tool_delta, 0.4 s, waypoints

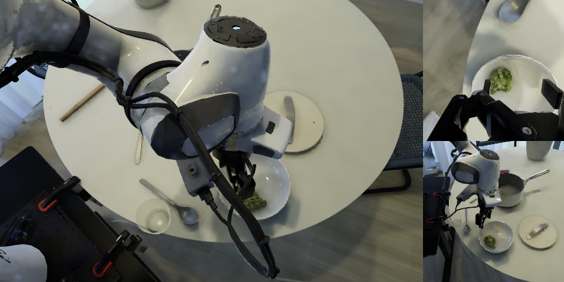R 40 543 187, 4 99 -15, -35 16 92, 68. Camera 671, 0 89 46, 100 0 0

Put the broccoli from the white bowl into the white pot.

R451488538502498502499
